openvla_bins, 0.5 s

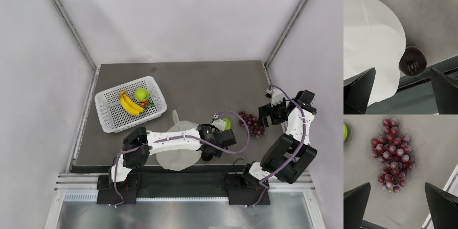R 463 19 926, -22 -9 97, 92 -35 17, 86. L 164 151 896, 20 2 98, 90 39 -19, 86. Camera 963, -3 -49 -87

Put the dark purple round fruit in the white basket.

128 128 128 128 128 128 254 130 132 130 127 131 130 255
